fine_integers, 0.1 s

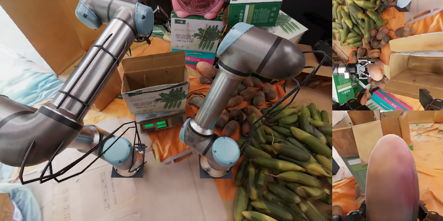R 516 -251 272, -13 78 -62, 97 -1 -23, 78. L 421 54 628, 10 -49 -87, -16 85 -50, 88. Camera -198 5 1128, 47 3 -88, 1 -100 -2
51607,-25106,27172,-17221,-15285,-5926,7773,42131,5392,62825,-2843,29681,-7905,8758

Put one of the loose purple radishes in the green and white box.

47435,-21444,33578,-14463,-15485,-7129,3795,42131,5400,62806,-2842,29675,-7917,8760
